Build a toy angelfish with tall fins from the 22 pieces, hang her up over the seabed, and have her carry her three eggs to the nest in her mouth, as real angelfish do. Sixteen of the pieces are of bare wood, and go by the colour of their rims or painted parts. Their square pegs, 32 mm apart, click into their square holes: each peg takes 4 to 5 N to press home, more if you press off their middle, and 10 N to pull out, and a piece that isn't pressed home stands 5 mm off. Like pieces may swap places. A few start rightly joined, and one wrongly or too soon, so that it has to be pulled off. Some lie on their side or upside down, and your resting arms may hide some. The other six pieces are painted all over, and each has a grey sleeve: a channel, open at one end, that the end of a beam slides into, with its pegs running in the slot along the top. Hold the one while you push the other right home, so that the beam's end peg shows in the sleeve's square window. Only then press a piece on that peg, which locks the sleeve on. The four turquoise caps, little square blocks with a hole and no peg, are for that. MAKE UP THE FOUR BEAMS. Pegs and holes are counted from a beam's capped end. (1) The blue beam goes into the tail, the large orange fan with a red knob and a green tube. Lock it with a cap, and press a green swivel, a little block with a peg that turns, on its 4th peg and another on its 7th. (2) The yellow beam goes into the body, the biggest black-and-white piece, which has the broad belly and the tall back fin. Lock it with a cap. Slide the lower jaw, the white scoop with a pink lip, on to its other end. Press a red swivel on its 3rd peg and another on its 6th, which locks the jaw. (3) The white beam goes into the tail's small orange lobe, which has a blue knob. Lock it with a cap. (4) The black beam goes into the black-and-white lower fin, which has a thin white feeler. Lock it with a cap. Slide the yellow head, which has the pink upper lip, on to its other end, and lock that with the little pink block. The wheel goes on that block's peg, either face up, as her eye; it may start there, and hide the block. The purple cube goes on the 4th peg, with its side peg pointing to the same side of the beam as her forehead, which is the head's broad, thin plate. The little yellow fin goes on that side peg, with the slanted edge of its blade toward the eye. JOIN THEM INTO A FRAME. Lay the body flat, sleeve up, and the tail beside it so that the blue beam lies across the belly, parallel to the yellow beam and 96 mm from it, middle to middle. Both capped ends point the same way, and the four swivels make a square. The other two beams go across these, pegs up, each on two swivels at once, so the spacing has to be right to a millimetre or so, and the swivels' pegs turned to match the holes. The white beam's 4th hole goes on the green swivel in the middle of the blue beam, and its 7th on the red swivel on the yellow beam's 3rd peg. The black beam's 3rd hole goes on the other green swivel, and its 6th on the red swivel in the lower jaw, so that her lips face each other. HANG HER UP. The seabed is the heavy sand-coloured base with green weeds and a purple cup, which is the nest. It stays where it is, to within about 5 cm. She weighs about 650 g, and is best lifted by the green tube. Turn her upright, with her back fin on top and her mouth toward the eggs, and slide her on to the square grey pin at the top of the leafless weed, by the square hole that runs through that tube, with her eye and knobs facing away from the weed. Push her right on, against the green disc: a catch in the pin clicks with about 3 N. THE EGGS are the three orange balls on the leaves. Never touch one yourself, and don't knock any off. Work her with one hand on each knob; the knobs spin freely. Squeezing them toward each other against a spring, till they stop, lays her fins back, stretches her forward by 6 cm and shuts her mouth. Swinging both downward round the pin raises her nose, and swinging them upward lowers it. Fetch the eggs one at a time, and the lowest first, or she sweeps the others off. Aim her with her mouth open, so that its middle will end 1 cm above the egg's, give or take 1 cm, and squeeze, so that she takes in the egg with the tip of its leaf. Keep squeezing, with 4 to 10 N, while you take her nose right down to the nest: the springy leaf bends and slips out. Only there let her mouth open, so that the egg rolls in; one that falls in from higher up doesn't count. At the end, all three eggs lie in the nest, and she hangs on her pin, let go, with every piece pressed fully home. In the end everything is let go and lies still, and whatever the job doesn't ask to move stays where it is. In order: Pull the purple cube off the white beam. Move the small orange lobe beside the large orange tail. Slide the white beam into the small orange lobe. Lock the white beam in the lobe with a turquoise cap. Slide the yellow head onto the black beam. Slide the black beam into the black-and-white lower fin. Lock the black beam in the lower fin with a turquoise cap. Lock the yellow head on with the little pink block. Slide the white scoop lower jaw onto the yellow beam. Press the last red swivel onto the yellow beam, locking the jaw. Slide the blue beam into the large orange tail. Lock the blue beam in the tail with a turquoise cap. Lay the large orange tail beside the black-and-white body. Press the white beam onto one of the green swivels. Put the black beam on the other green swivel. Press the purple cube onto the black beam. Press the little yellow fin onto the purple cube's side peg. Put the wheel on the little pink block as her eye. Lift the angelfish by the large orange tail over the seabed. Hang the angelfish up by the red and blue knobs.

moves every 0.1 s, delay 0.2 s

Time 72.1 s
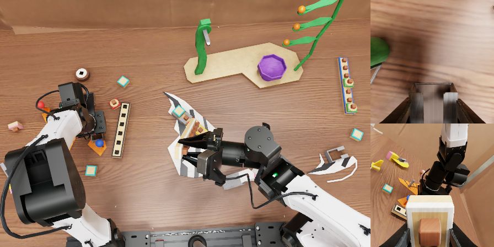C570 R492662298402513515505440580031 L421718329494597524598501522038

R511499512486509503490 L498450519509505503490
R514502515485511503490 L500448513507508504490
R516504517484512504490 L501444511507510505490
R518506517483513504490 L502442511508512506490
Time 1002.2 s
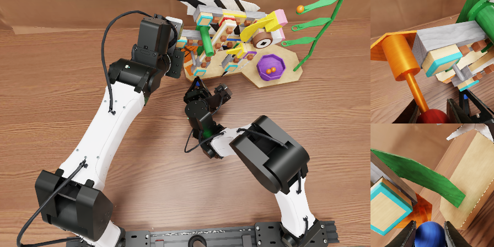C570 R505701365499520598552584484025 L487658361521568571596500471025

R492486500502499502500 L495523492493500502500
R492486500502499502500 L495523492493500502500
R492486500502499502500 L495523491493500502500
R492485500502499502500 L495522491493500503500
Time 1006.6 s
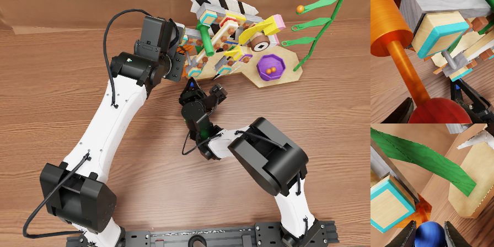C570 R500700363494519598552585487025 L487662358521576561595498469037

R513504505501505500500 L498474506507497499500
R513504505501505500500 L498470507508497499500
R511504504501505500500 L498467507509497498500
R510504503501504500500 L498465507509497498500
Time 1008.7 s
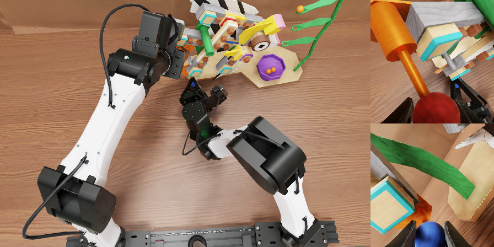C570 R501700364495517598551585487025 L487657358521575563595498469037

R505502501 L498487502504498500500
R505502501 L498488501504499500500
R505502501 L498488501504499500500
R505502501 L498488501504499500500
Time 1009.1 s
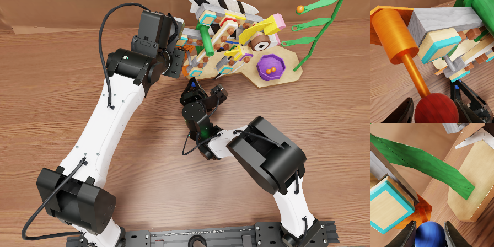C570 R501700364496517598551585487025 L487657358521575563595498470037

R505502501 L498488501504499500500
R504502501 L498489501504499500500
R502502500 L498489501504499500500
L498488501504499500500
L498489501503499500500
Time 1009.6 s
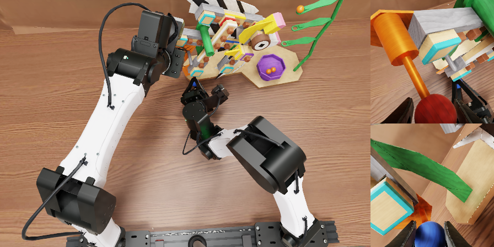C570 R502701364497517598551585486025 L487657358521575563595498470037

L498489501503499500500
L498489501504499500500
L498490500503499500500
L498491500503499500500
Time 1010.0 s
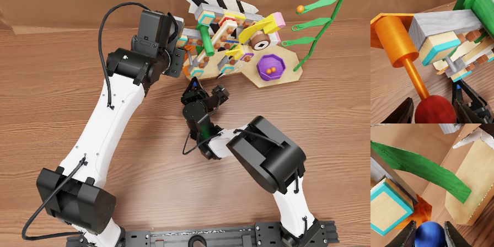C570 R503701364498517598551585486025 L487656359521574563595498470037

L498490500503499500500
L498491500503499500500
L498490500503499500500
L498490500503499500500
L498490500503499500500
L498490500503499500500
L498490500503499500500
L498491500503499500500
L498492500
L499496501
L500498501
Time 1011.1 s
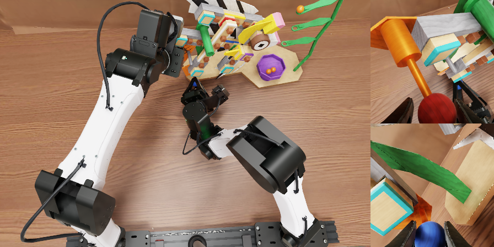C570 R503701364498517598551585486025 L486654358521573565596499470037

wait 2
L501497502
L502494502
L503493503
L503496502
L502502501
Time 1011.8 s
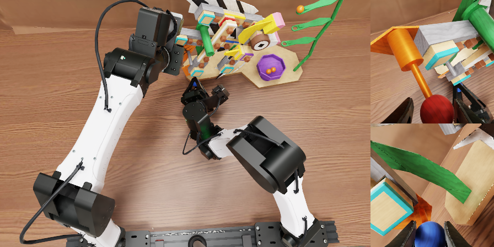C570 R503701364498517598551585486025 L487651359521571567596499470037

L501507502
L501511501497500501500
L501512502496500501500
L501513501496500501500
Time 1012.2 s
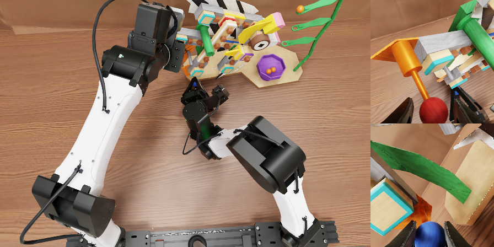C570 R503701364498517598551585486025 L487648359522570568595499470037

L501512502497500501500
L501514502497500501500
L501514502496500501500
L501514502496500501500
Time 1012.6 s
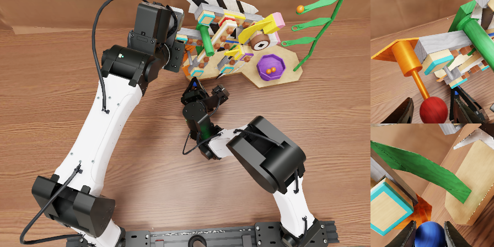C570 R503701364498517598551585486025 L487648359522570568596499470037

L501514502496500501500
L501513502497500501500
L501513502497500501500
L501514502496500501500
L501517502496500501500
L501520502497500501500
L501523501496500501500
L500525500495500502500
L500522499495500502500
L500519499496500502500
L500515500496500502500
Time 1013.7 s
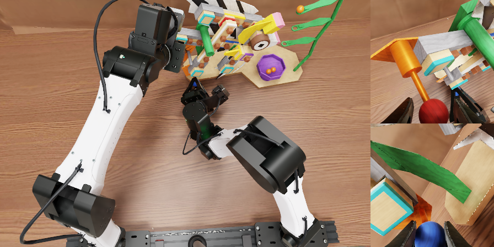C570 R503701364498517598551585486025 L487649359522570568596499470037

L500511499496500501500
L500510500496500501500
L500510500497500501500
L501509501
L501510501497500501500
L501510501497500501500
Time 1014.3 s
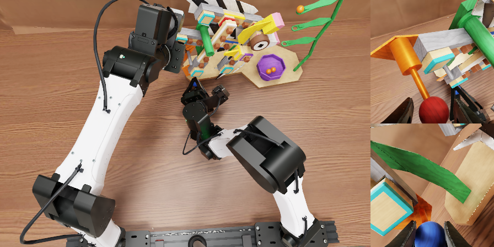C570 R503701364497517598551585486025 L487649359521571568596499470037

L501510501497500501500
L501510501497500501500
L501510501497500501500
L501510502
L501510502
L501510502
L500509502
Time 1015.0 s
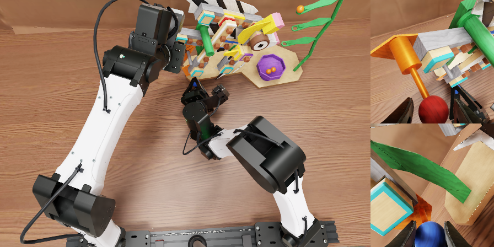C570 R503701364497517598551585486025 L487650359521571567596499470037

L501509502
L500509502
L500509502
L501509502
L501509502
L500509502
L500509502
L500508502
L500508502
L500512502
L501515502
L500518502
L500519501
L500519499497500501500
L500511500497500501500
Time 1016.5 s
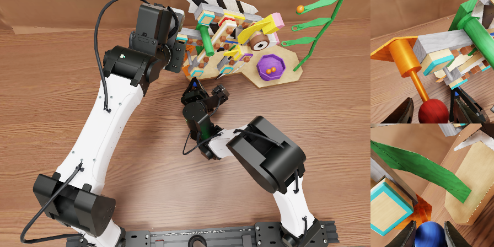C570 R503701364497517598551585486025 L487651359521571567596499470037

L499506499
L499505500
L501504502
L501506502
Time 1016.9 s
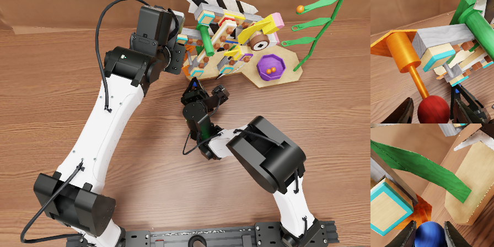C570 R503701364497517598551585486025 L487651359521571567596499470037

L500508502
L500508502
L500508502
L500508502
L500509502
L500507501
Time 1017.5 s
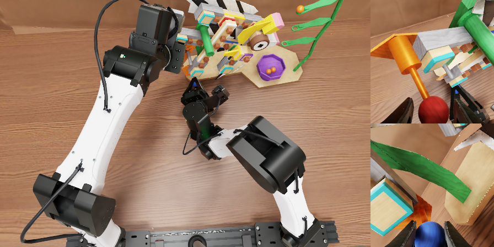C570 R503701364497517598551585486025 L487650359521571567596499471037

L500506501
L500506501
L500506501
L500505501
L500506501
L500505501
L500505501
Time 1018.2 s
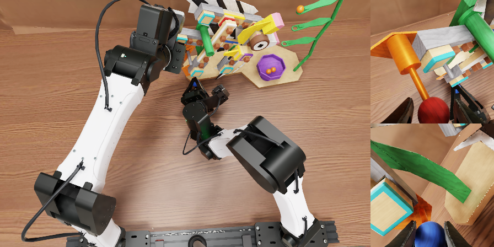C570 R503701364497517598551585486025 L487651359521572566596499471037

L500504501
L500504501
L500504501
L500504501
L500504501
L500503500
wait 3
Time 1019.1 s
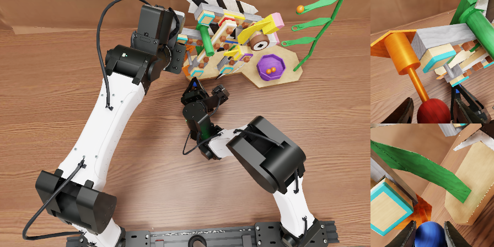C570 R503701364497517598551585486025 L487652359521572566596499471037

L500501500500500500495
L500501500500500500495
L500501500500500500493
L500501500500500500493
L500501500500500500493
L500501500500500500493
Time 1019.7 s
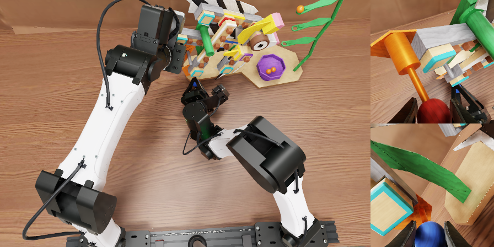C570 R503701364497517598551585486025 L487652359521572566596499471027

L500501500500500500493
L500501500500500500495
L500501500500500500506
hold
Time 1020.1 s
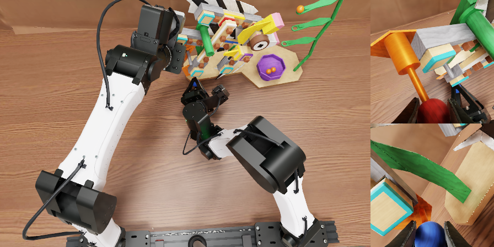C570 R503701364497517598551585486025 L487652359521572566596499471026

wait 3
L498505499
R501500501 L496508498
R501499501 L496511498
R502499501 L496510498
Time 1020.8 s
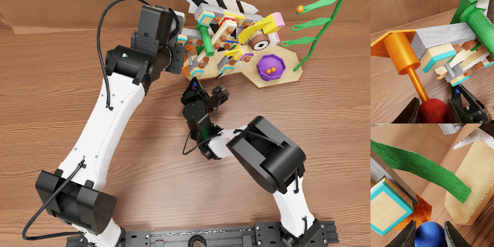C570 R503701364498517598551585486025 L487654359520572566596500471026

R501498500 L497512498
R501497500 L497515498
R500496500 L498517497
R500494500 L498518497
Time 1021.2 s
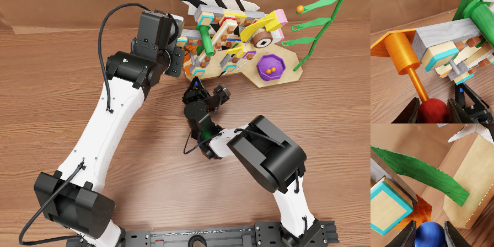C570 R505701365499517598551585485025 L487655359520571567596500471026

R497493500 L498517497
R495492499 L499517497497501501500
R494491499500497501500 L500518497
R493491498500497501500 L499517497
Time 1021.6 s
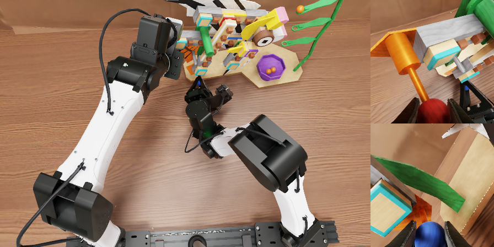C570 R506701365501517598551585484025 L486657359520570568596501471026

R491490498500496501500 L499518497
R490489498500496501500 L499519497497500500500
R490489498500496501500 L500518497
R490490498500496501500 L499516497497500500500
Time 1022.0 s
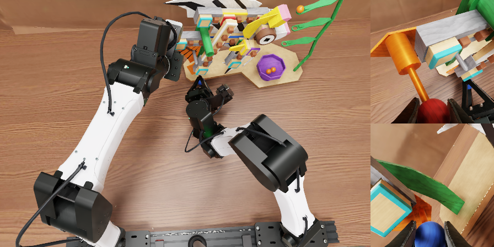C570 R507701366502517598551585484025 L486659359520570568596501471026

R490490498500496501500 L499513497497500500500
R490491498500496501500 L499512497497500500500
R490491498500496501500 L499510497497500500500
R489491498500496501500 L499510497497500500500
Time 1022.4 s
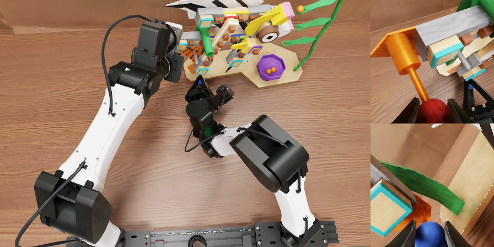C570 R507700366503518598551584483025 L486661359520570568596501471026

R489491498500496502500 L499510497497500500500
R489491498501496502500 L499510497497500500500
R489491499501496502500 L499510497497500500500
R489491498501496502500 L499510497497500500500
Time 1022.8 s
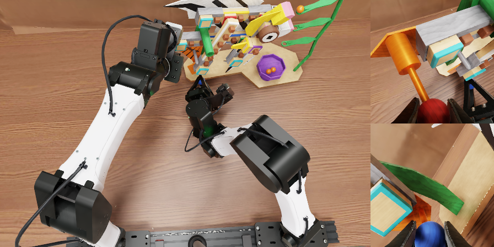C570 R507700365503518598552584483025 L486661359520570568596501471026

R489492498501496502500 L499509497497500500500
R489492498501496502500 L500508497
R489492498501496502500 L500507497
R489492498501496502500 L500507497
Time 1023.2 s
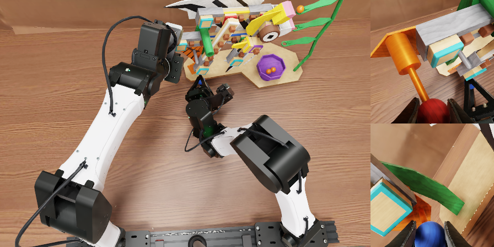C570 R507700365503518598552584483025 L486661359520570568596500471026

R489492498501496502500 L500507497
R490492498501496502500 L500507497
R490492499501496502500 L500507497
R492493499500497501500 L500507498
R494494499500497501500 L500506498
R494494500501497502500 L501506498
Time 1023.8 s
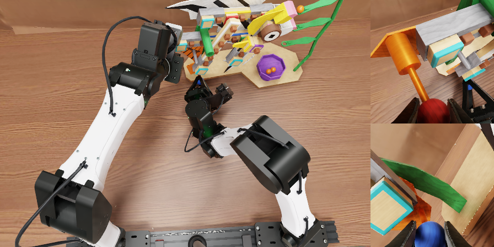C570 R506700365501518598552584484025 L486661359521570568596500471026

R494494500501498502500 L500506498
R495495500 L500506498
R495495500 L500506498
R495494500 L501506498
R495494500 L501506498
R495494500 L500505498
R495494500 L500505498
R495495500 L500505498
R495495500 L501505498
R496495500 L501505498
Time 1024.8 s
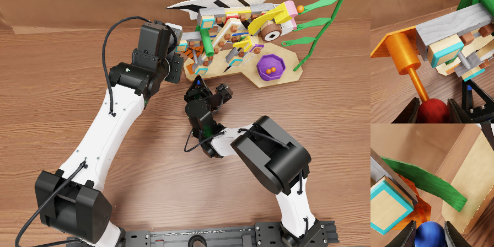C570 R506699365500519598552584484025 L486661359521570568596500471026

R496495500 L500504499
R496495500 L500505499
R497495500 L501504499
R497495500 L501505499
R497496500 L500505499
R497496500 L500504499
R497496500 L501505498
R497496500 L501505499
R497496500 L500504499
R498496500 L500505499
R498496501 L501504499
R499496501 L501505499
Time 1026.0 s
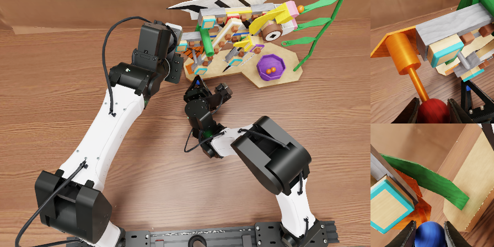C570 R505699365499519598551584485025 L486662359521570568596499471026

R499497501 L500504499
R499497501 L500504499
R500496501 L501507499
R500495500 L501510499
R500494500 L501511498
R499494500 L501510498
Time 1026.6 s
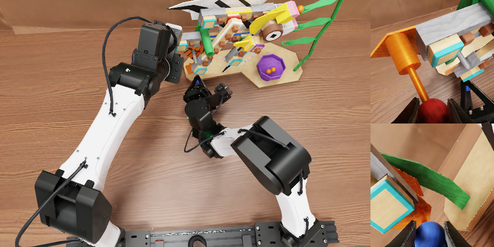C570 R505699365499518598551585485025 L486662359521570568596499471026

R498494500 L500509499
R497494500 L500509499500501501500
R496493500 L500509499
R496494500 L500507499
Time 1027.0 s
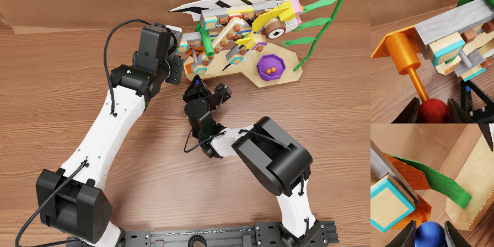C570 R504698365499518598551585485025 L486665359521570568596498471026

R497495500 L499503498
R497496501 L498502499
R498497501 L498502499
R498497501 L498502499
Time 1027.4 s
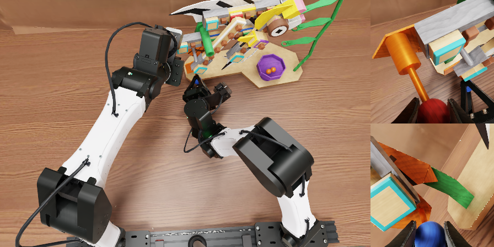C570 R504697364498518598551585485025 L487665359522570568596498471026

R498497501 L498502499
R498497501 L499502499
R498497501 L499502499
R498497501 L498501499
R499497501 L498501499
R500498501 L498501499
R501498501 L499501499
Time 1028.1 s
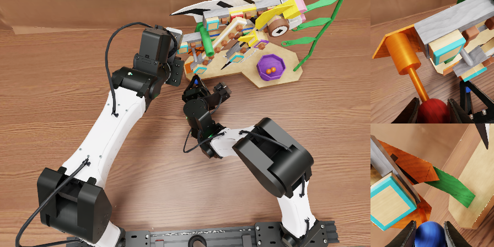C570 R503697364498518598551585485025 L487665359522570568596498471026

R501498501 L499501499
R501498501
R501498502 L498501500
R501499501 L498501500
R501498501
R501498501
R501499501
R501499501
R499497501 L499501499
R498496501 L500503499
R497494501 L500503499
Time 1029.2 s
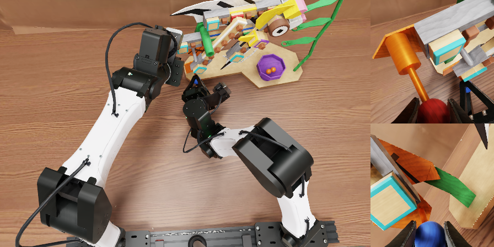C570 R503697364499518598551585485025 L487666359522570568596498471026

R496494500 L500504499501500500500
R496493500 L500505499
R496493500 L500505499
R495493500 L500504498
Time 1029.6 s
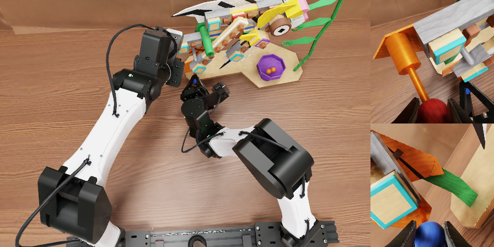C570 R502696364499518598551585485025 L487667359522569569596499470026

R495493501 L501504498
R494493500 L500503499501499500500
R494493500 L500501498502499500500
R494494500 L499499498
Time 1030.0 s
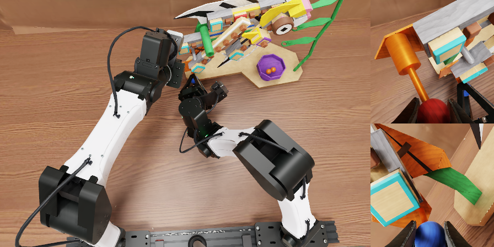C570 R500694364499518598551585485025 L487668359523568570595499470026

R494495500 L498496498502499500500
R494496500 L498494498
R494496501 L498493498502499499500
R494496501 L497492499503499499500
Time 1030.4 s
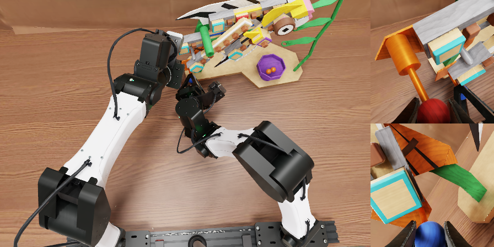C570 R498693363499518598551585485025 L487667359523566571595499470026

R494497501 L497492499503499499500
R496498501 L498493498
R498498501 L499494498
L499495498
